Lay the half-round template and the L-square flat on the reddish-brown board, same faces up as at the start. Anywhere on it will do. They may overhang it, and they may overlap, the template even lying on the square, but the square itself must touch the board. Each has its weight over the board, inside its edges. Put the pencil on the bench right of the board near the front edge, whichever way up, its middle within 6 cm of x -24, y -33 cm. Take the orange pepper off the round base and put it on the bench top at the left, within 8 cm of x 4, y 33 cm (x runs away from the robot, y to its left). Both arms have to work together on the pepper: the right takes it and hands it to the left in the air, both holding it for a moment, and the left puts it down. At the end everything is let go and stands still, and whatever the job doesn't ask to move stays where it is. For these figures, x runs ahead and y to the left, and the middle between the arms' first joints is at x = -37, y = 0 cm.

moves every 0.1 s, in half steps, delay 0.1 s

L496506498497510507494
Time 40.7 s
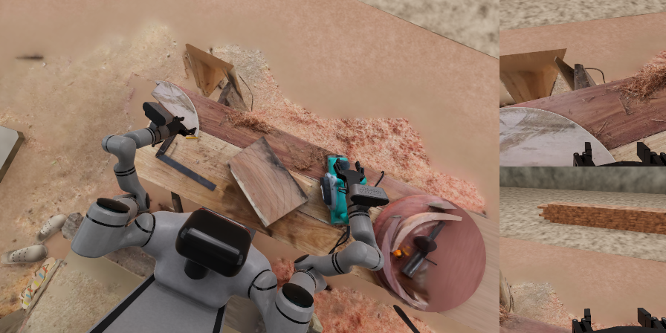C585 R587694273514556581599499484064e546684184 L436726318540581542575498434065e402687240

L492512495495520515494
L486516492491534524488
L483522492488542531490e452466567
L479522492488546533484e459462575
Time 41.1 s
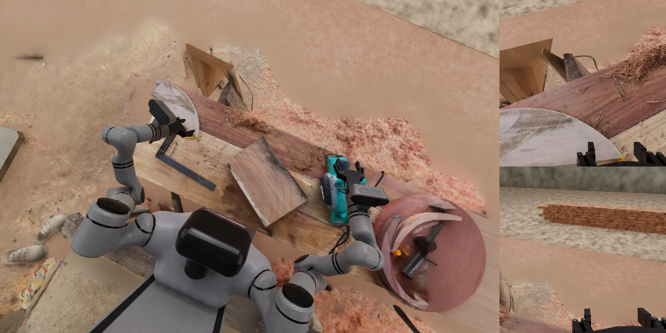C585 R587694273514556581599499484064e546684184 L434729316537588531562502421055e398684247

L476522491487548536489
L479522492487548536484
L480522494487548536488
L478520495488544533485
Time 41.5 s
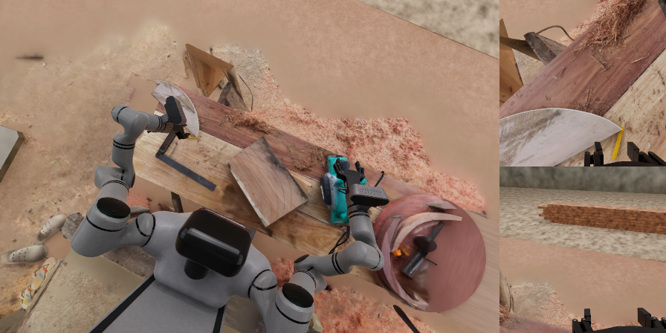C585 R587694273514556581599499484064e546684184 L430735313521597511530505405037e394677261

L481518495490540530490
L485514498491532524490
L489510497493524519494
L494504501499512510500
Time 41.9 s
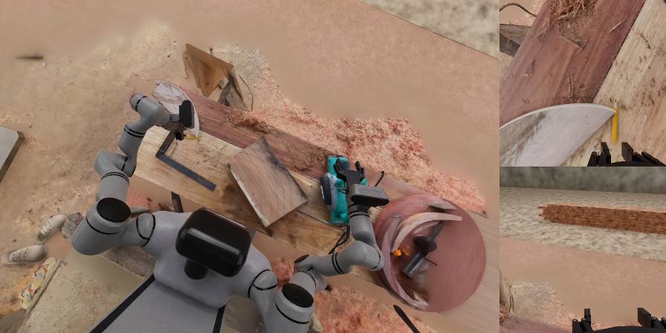C585 R587694273514556581599499484064e546684184 L427739312503600500503500400022e396672270

hold
hold
hold
hold
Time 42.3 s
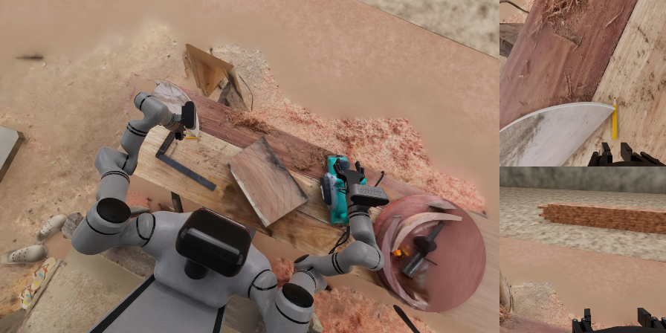C585 R587694273514556581599499484064e546684184 L426739312500600500499500400021e397672270

L502522492
L506542482
L511548479
L508544483497498499500
L505538492
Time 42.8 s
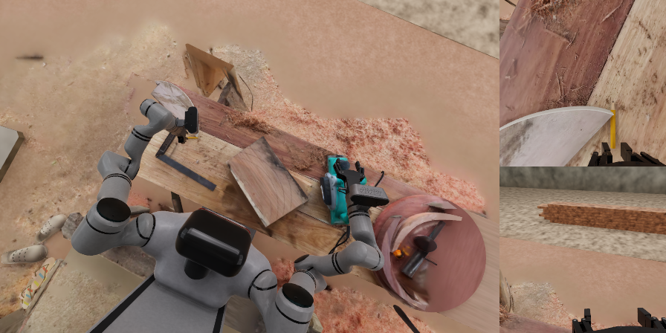C585 R587694273514556581599499484064e546684184 L427746309500600500499500400021e398674268

L502534496
L502522499500500500490
L501514497500500500490
L500508500500500500493
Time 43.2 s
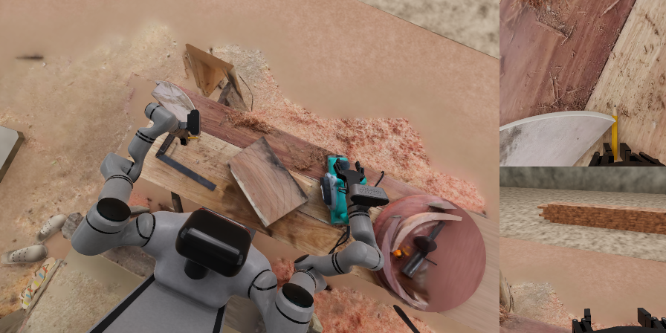C585 R587694273514556581599499484064e546684184 L428752309500600500500500400015e399676266

L500504500
L500502500500500500488
L502502499500500500489
L502500499500500500494
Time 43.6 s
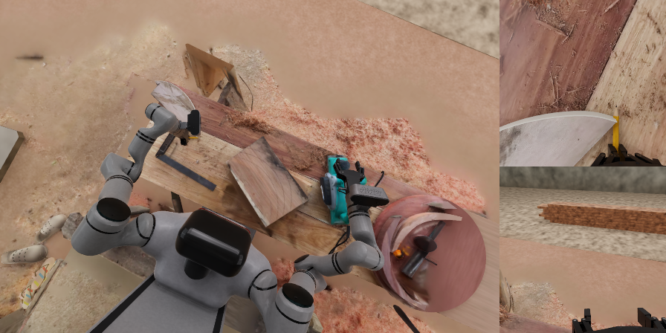C585 R587694273514556581599499484064e546684184 L427752309500600500500500400006e399676266

L502500499500500500494
L502500499500500500494
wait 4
R468502501492496510500 L502468499
R436504502483492518500 L503436498
R398502506474486526491 L529418487493482493494
R377504505469484533491 L555416467483464484494
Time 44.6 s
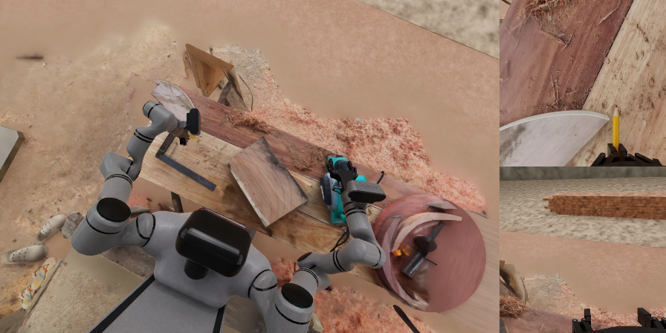C585 R577695273505564576599509487063e549682188 L429744307501600498504498400006e400675268

R361502508465480535487 L585428450476454477494
R357504508465478538492e537458569 L598442442471448476494
R354502507465478538489e527460563 L606446435470446474494e532506502
R359502504464480536493 L606446435473446475494e523510491
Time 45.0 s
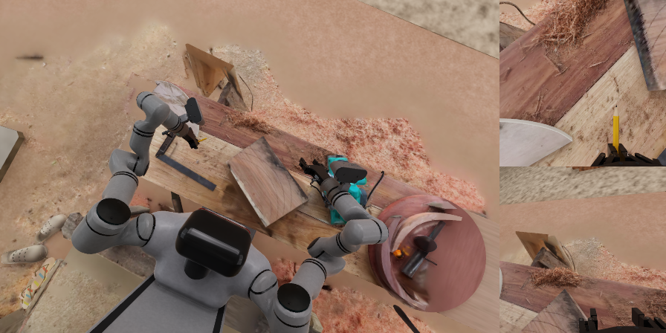C585 R549697275476578557594534493049e556676201 L446730297519597485538478410006e407675270

R355502505465480538489 L602446437473446475494
R349502506466480540493 L602446437470444474494
R355502505466480540490e484478550 L604446436470444474494
R361502503467480539493e488478542 L605446433472446473494e526532447
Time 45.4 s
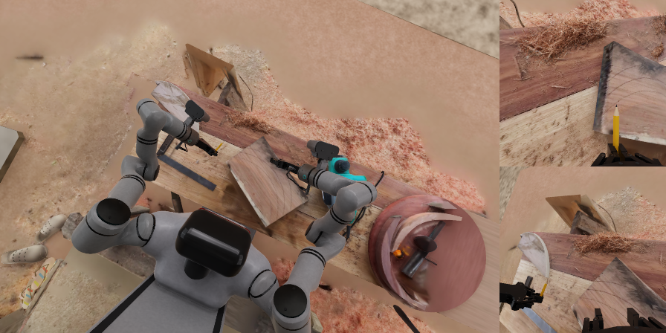C585 R519698275447579531581557492037e553670215 L468719285544587480565453440006e413680265

R400498505476488529493 L600450437473448475494e519530439
R420498504482490520500 L592452444475450475494
R457498503491494512500 L573462455481460481494
R484498501e515492498 L556472465484470486494e495514458
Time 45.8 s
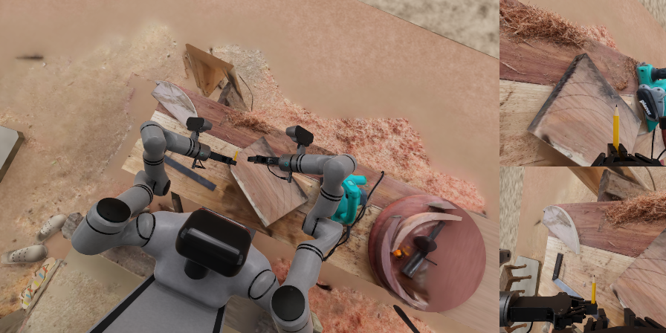C585 R501698276431571513570570488029e550667221 L487709273565575485571433477006e420685253

Re519494493 L525486487493484493494
R504500502 L502496499
L496502505
hold
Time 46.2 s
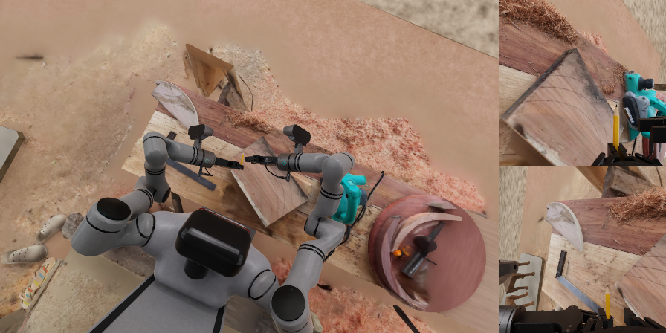C585 R499698276430570512569571488029e552667221 L492706269570571488569429488006e419687249

hold
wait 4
R487514501
R472526503
R465530505
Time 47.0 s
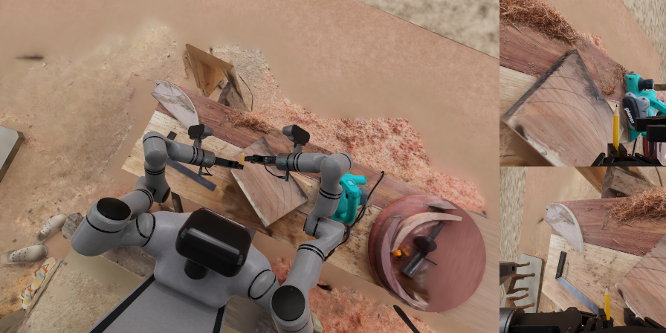C585 R498700276430570513569571488029e551667221 L492706270570571488569429487006e419687249

R468528505
R473526505e497508495
R474524504e503504493
R488512503
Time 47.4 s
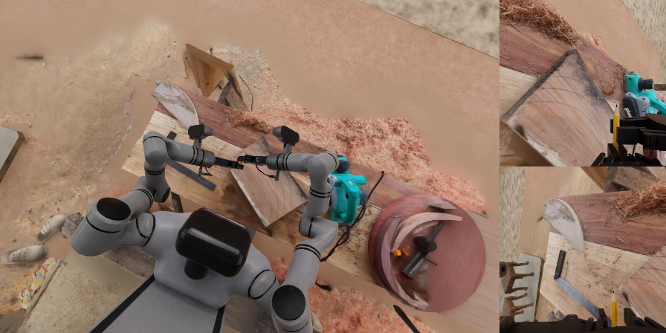C585 R491705277430570512569571488029e548670220 L492706270570571488569429487006e419687249

R498504501
R500500500500502500472
R500500500500500500472
R500500500500500500483
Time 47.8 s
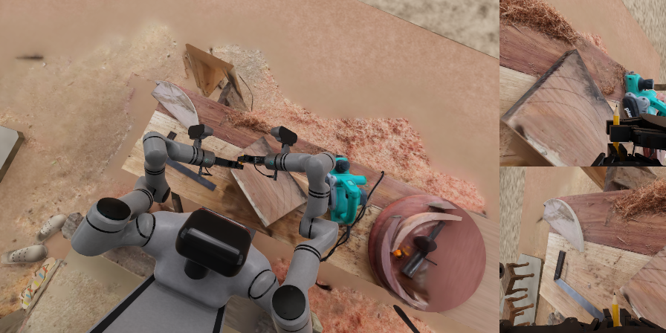C585 R490707277430570513569571488011e548670220 L492706270570571488569429487006e419687249

R500500500499500498495
R500500500499500498495
R500498500500500500495
hold
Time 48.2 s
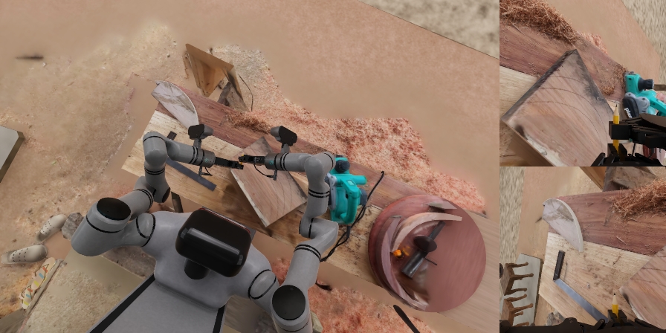C585 R490707277430571512570571487005e548670220 L492706270570571488569429487006e419687249

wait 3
L500500500500500500519
L500500500500500500519
L500500500500500500516
hold
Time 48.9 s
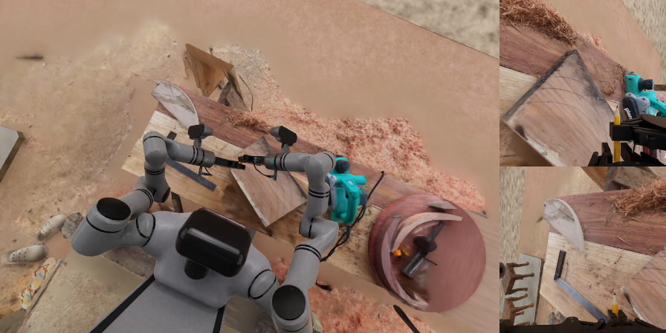C585 R490706277430570512569571488006e548670220 L492706270570571488569429487022e419687249

hold
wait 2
L480482503
L464464506
R527484490499502498495 L437482515507508515500
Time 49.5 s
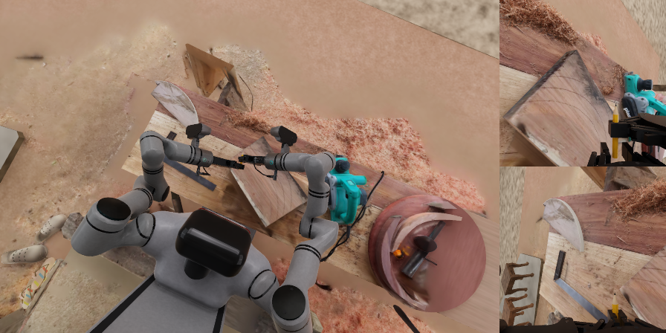C585 R490706277430571512569571487006e550670219 L489703270570570488569429488024e416685253

R551468480 L418508522512516530500e435460582
R577492446496518490495 L407538531517520543508e429452583
R589524415491532485495 L401558537521524550508
R599546397487536482495e540534377 L399564538521524553510
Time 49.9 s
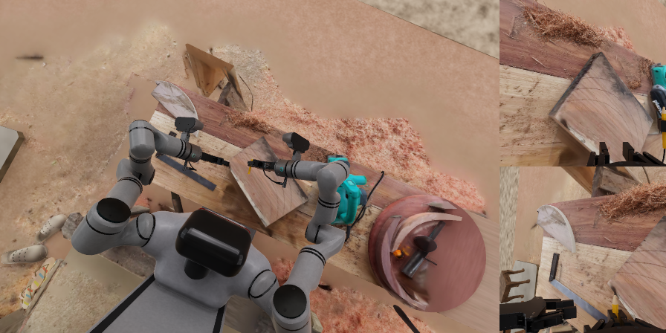C585 R501704270435574517571567480006e554671212 L473708274551585488581448474028e408679265

R599548397488536481495e536522372 L399562538521522553506e467456549
R599548394488536481495 L409558535519520550508e465456543
R598546393488536484495 L414552536518518545505
R598546393487538482495 L435538528514516534506
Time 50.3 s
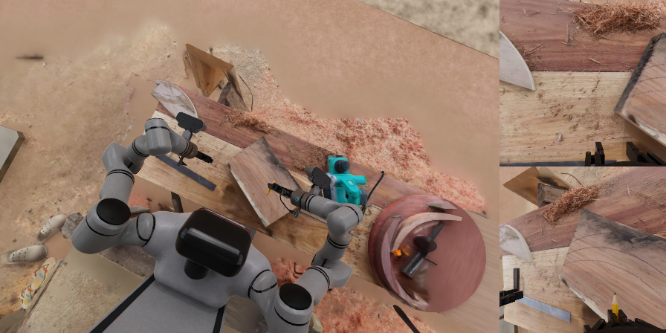C585 R521713249450583526571556457006e559676187 L454721281515599495588484455038e402671273

R597548394487538482495e492486364 L451528520510512524500
R597546394487538482495e481476366 L474516511506506513500e482472520
R598544393487538482495 L491504505e480466524
R592552394483534480495 L499498506
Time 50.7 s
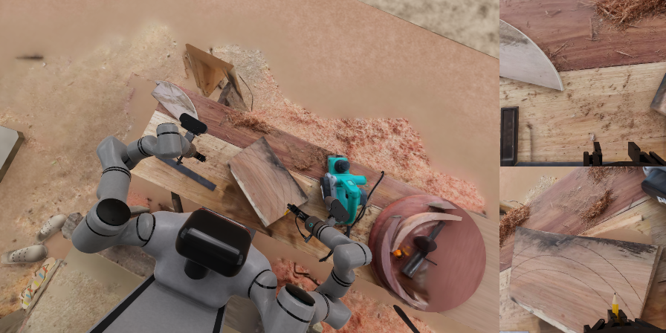C585 R541722228469590529563543435006e556674162 L446726284500600500586500448042e400668277

R587562397478530476495
R572574414465516470495 Le488476515
R557586428453504465495 Le485470518
R531580467466498476495 L498498504
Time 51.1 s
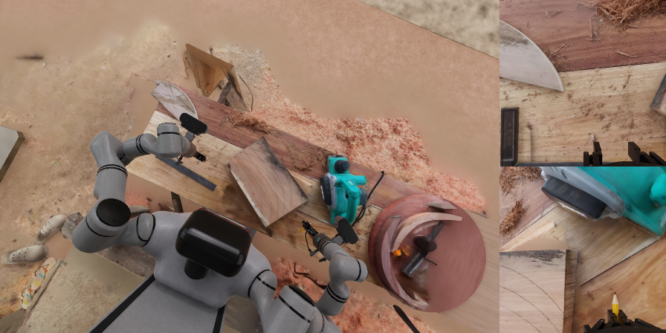C585 R558736208491599512556515419006e550672151 L446726284500600500586500448042e398664279

R514572492484500486495
R502558503495500496495
R498544504 Le490474513
R499524503 Le490476513
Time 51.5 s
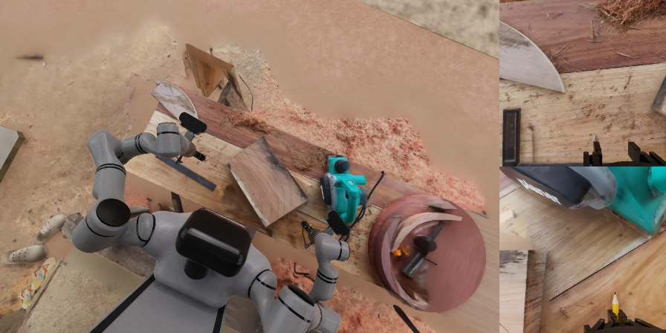C585 R561749205500600500557500418006e549676155 L446726284500600500586500448042e397662280

R497508502
R498500504
R497500502
R497500502
R497502502
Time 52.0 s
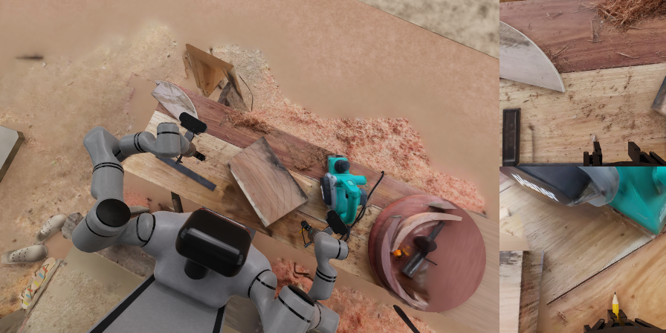C585 R561751205500600500557500418006e548676155 L446725284500600500586500448042e396660281

R497502502
hold
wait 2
R500500500500500500514 L476508507
R500500500500500500513 L451514516
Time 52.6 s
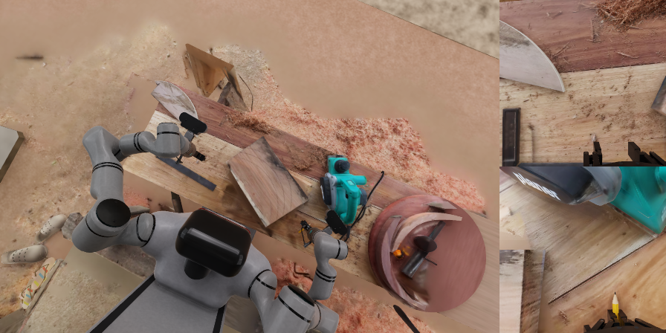C585 R561751205500600500557500418006e548676155 L445726285501600500585500448042e394659281

R501466502504500502510 L415522526
R501434502510500505500 L398528532
R537412484507516500500 L379532537
R568406465501534497500 L375534537
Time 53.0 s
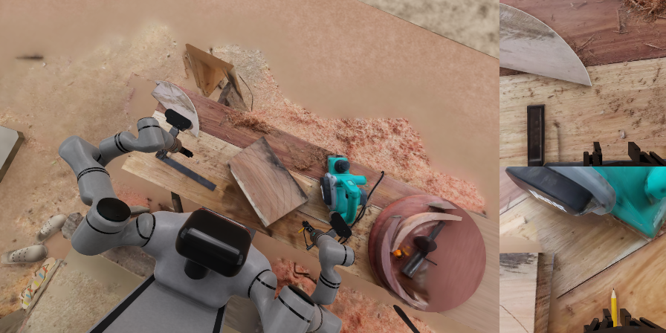C585 R562743206498600505555505417018e550673154 L429730290501600500584499446042e381657273

R597410455496544493500 L382532533
R606418454495548491500 L391530529
R603432453495556484511 L416522523
R592440458496560479511e536450482 L435516516e482500471
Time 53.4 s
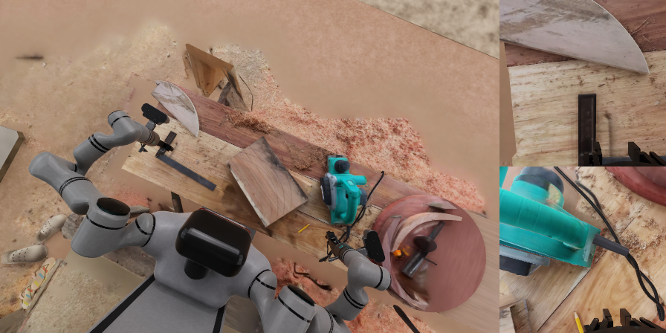C585 R581726197505600503524502403019e559666151 L407737297500600500585500447042e368652263

R579452461496558479522e528452481 L469508507e495506484
R576456460497556476516 L490504499
R561466470497546480517
R545474477499534487509e517470494
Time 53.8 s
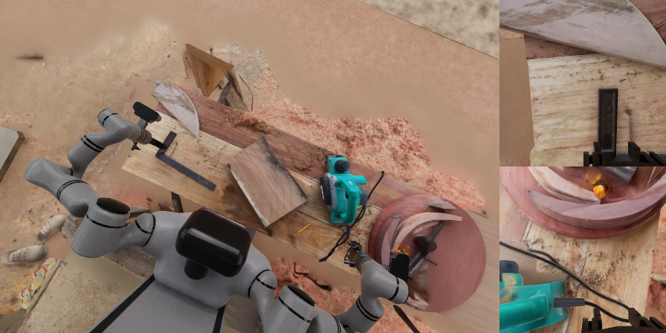C585 R596716189519598496482499402043e563659149 L401738299500600500586500448042e366652260

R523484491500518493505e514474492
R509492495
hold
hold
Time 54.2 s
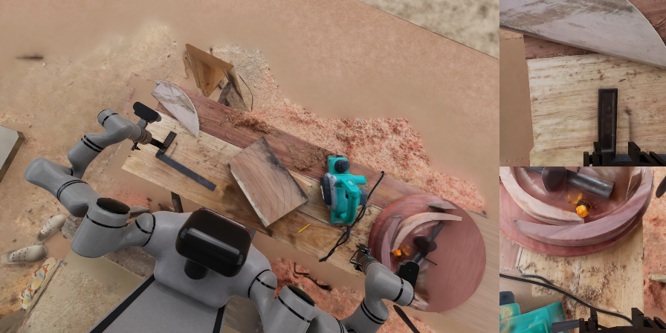C585 R601714187523597493471500404049e565656149 L401738299500600500586500448042e367653259

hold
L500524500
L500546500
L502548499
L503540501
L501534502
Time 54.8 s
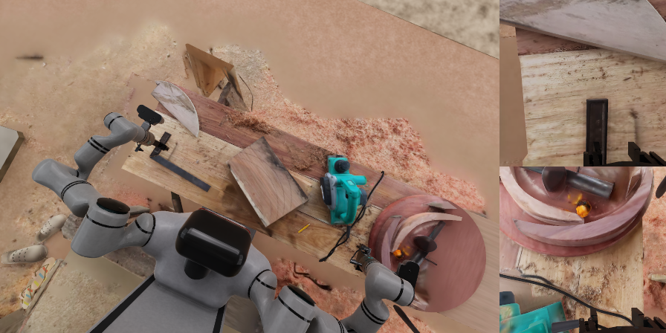C585 R601714187523597493471500404049e565656149 L401745298500600500586500448042e368656259

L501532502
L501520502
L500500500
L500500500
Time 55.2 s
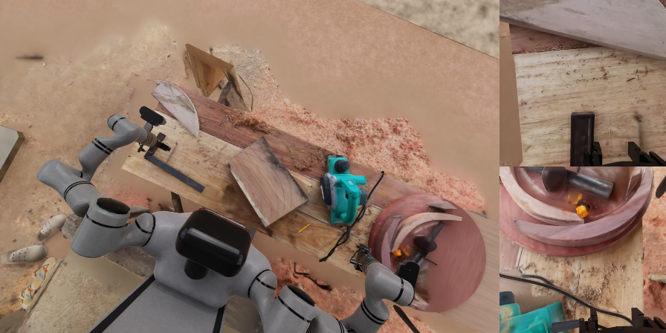C585 R601714187523597493471500404049e565656149 L402748298501600500585499448042e369658258

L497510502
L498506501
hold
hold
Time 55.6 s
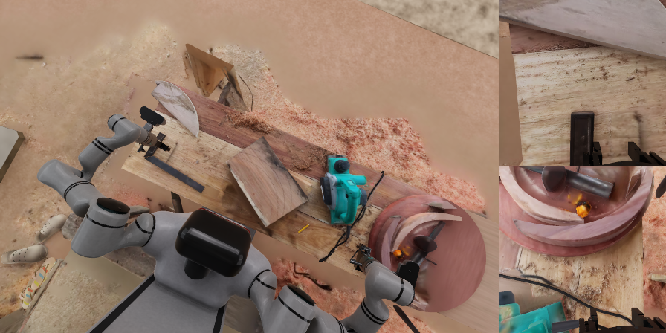C585 R601714187523597493471500404049e565656149 L401749298500600500585500448042e369657258

L498478501
L496456500
L462456500
L433470494
L429486495499500503500
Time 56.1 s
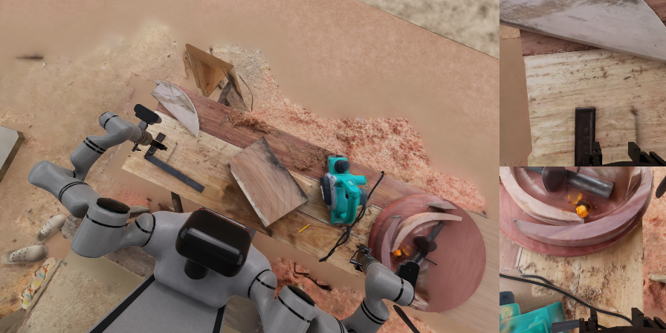C585 R601714187523597493471500404049e565656149 L396741298501600500585499447042e365653256

L441496496
L468498498
L488498500
hold
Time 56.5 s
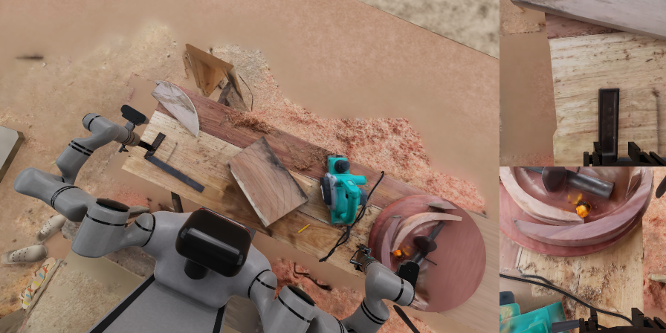C585 R601714187523597493471500404049e565656149 L388741297500600500585500448042e362650253

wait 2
L499516503
L498532501502502499500
L501536497
L499532498
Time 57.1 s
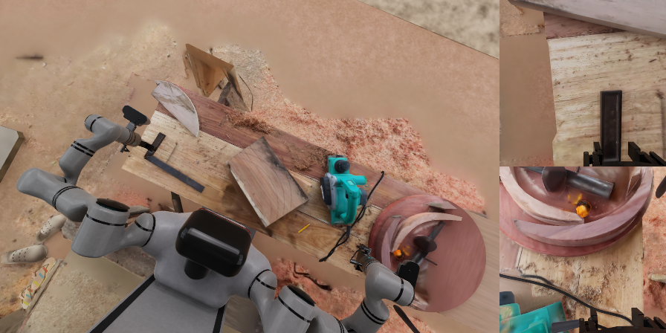C585 R601714187523597493471500404049e565656149 L388745298500600501585500447042e363652253

L500528500
L502528499
L502518499
L502506499
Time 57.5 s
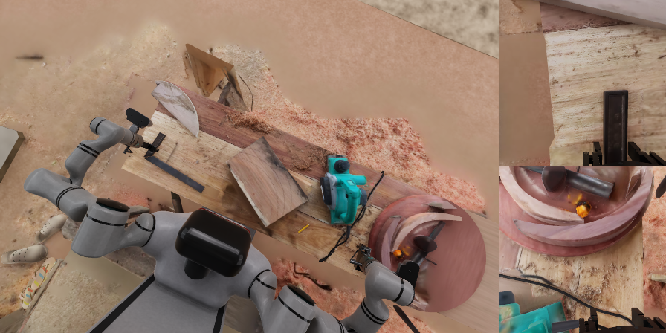C585 R601714187523597493471500404049e565656149 L388750297500600500585500447042e364655252

L501500502500502500460
L500500500500502500460
L500500500500500500469
L500502500500500500470
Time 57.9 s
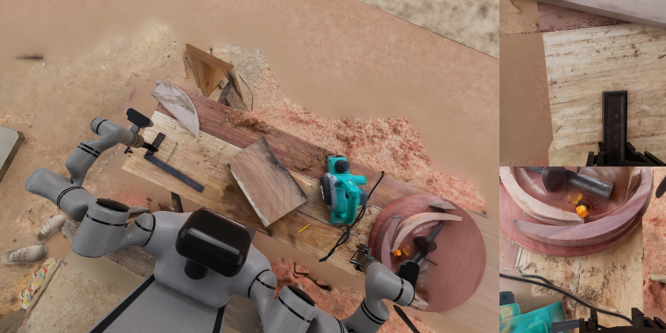C585 R601714187523597493471500404049e565656149 L388750298501600500584500446030e364654252

L500500500500500500470
L500500500500500500470
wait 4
L500468500
L500436500
L517410494
L537400484499504503490
L584438469498512501490
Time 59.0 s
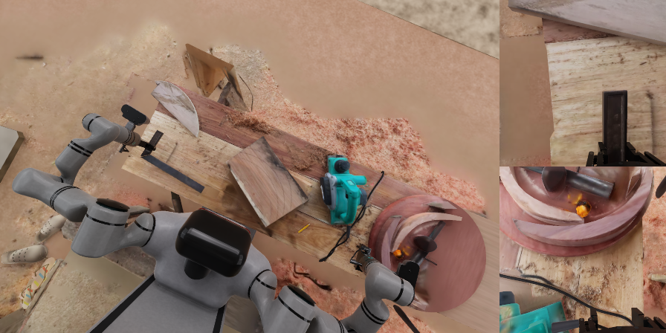C585 R601714187523597493471500404049e565656149 L391737296501600501585500447030e363650254

L615478462501514502490
L638498453499516498490e556560550
L636498459502518499490e576566559
L640498456502518499490
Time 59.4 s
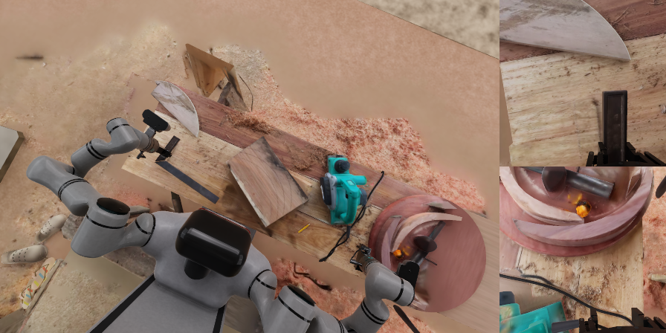C585 R601714187523597493471500404049e565656149 L417732287499600500580501440030e372655264

L642498455501518497490
L643498457501518497490
L642498455501518497490
L642496455501516497490
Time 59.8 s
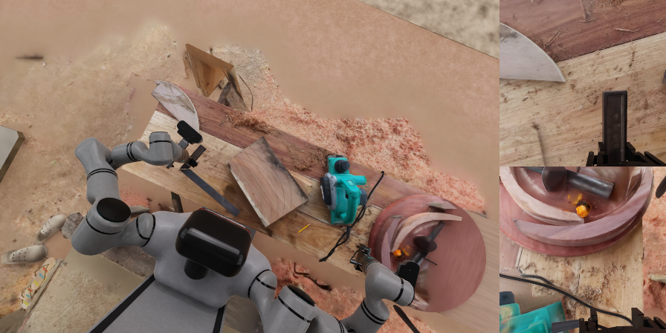C585 R601714187523597493471500404049e565656149 L441732279500600500574500433030e392664274

L641496454500516500490
L642496453500518500490
L643496450501518497490
L640496449501516497490
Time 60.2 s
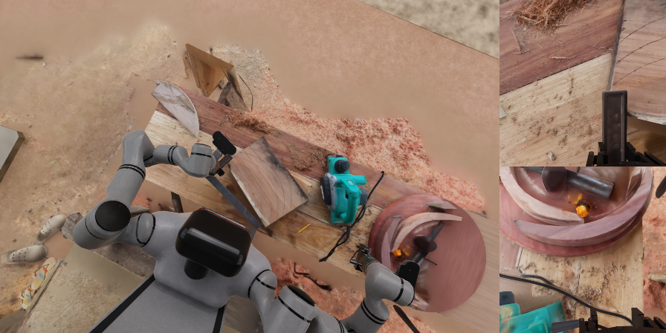C585 R601714187523597493471500404049e565656149 L468732270500600500567501426030e421667279

L640498449499516498490e635462487
L642496448499516498490e630450479
L640494449502516499490
L630496448500516500490
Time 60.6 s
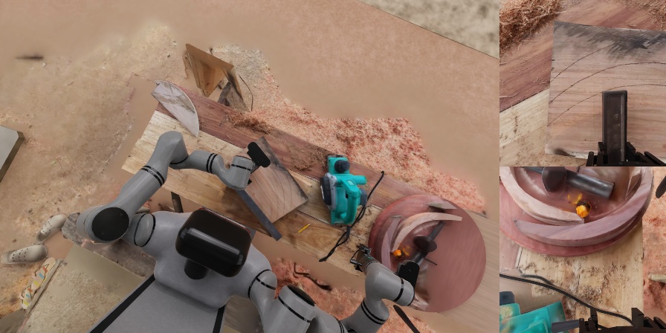C585 R601714187523597493471500404049e565656149 L496732262500600501560501420030e446661275

L619500448499514498490
L573520467499508498490e562462460
L532540480e527482479
L505540497
